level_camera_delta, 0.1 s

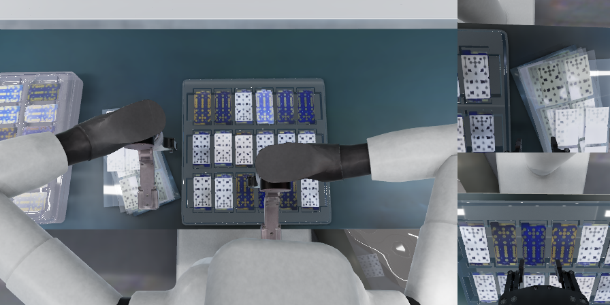R 86 1074 114, 0 100 -1, -100 0 -1, 49. L -174 1079 204, -1 100 0, -100 -1 -5, 49. Camera 1137, 0 98 18, 100 0 0

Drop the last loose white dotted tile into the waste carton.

R470506498501499499498 L481503497500499498499
